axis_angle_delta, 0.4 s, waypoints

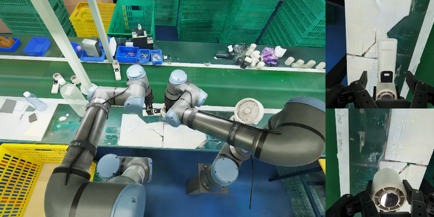R 341 9 176, -2 13 -99, -99 -14 0, 55. L 326 96 226, 2 -18 -98, 99 13 0, 70. Camera -156 34 1023, 52 0 -85, 4 -100 3

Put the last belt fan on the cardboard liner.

right position: 0.0 0.0 0.0; rotation: 0.47 0.51 -0.72 0.1; gripper: 1.4
left position: 0.1 -0.2 -2.1; rotation: -0.97 -0.24 -0.07 0.4; gripper: 7.1
